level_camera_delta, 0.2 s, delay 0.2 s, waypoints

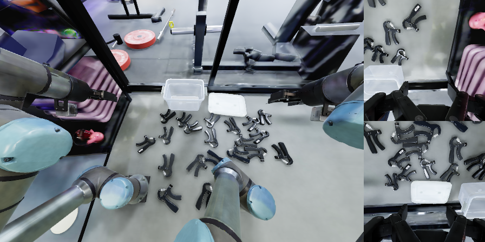R 403 352 277, 5 89 46, -99 -2 14, 77. L -348 346 309, 3 88 47, -99 -2 10, 79. Camera 763, -3 88 48, 100 3 0

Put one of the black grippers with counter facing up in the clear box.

R550620500484533510501 L510620470483528508499
